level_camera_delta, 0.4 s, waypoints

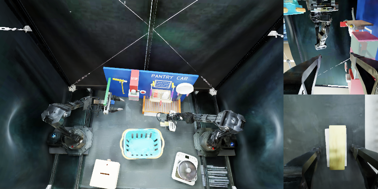R 240 1224 363, -37 93 4, 13 0 99, 55. L -86 1038 435, 99 9 -9, 9 0 100, 53. Camera 1244, 4 89 45, 100 -5 0

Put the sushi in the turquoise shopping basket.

R498499501501499501445 L500500500500500500501
